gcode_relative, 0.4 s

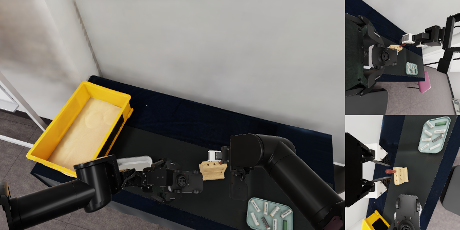R 604 -51 138, 35 10 -93, -27 96 0, 52. L 444 70 192, 38 -63 -68, -92 -29 -25, 76. Camera 179 20 1058, 51 17 -84, 31 -95 0

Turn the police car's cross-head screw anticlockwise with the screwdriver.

T1 G91 G1 X0.0 Y-0.2 Z20.6 A0.0 B0.0 C0.0 S52.0
T2 G91 G1 X0.0 Y0.0 Z0.0 A0.0 B0.0 C0.0 S35.8
